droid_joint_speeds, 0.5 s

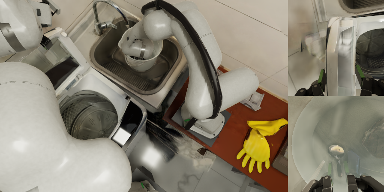R joints -26 74 8 -99 36 171 -21, 511 -412 -165, 9 21 -97, -59 -77 -22, 26. L joints -20 17 -5 -94 10 127 59, 665 -21 444, 30 0 -96, -95 -5 -30, 66. Camera 98 56 1052, 17 -23 -96, -80 -60 0

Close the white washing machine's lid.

[-0.01, -0.02, 0.01, -0.02, 0.00, 0.00, -0.01, 0.70, 0.00, 0.07, -0.01, 0.09, 0.01, -0.03, 0.07, 0.25]
